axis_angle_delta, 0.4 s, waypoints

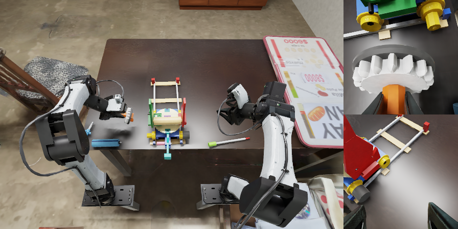R 288 -228 245, 55 56 -62, 71 -71 -1, 59. L 330 208 128, 6 -61 -79, -98 9 -15, 20. Camera -98 -2 843, 51 -2 -86, -2 -100 2

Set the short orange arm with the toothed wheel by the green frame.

right position: 0.0 0.0 0.0; rotation: -0.68 -0.54 -0.50 0.2; gripper: 6.0
left position: -0.3 -5.1 4.4; rotation: -0.93 -0.35 0.02 23.9; gripper: 0.0
